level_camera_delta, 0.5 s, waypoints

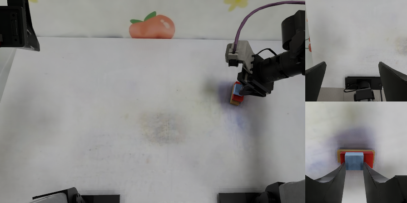R 263 560 260, -48 87 13, 29 2 96, 28. L -232 287 213, -1 86 50, 100 1 1, 87. Camera 614, 1 93 36, 100 -1 0

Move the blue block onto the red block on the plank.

R500499500501501503472 L500500500500500500501
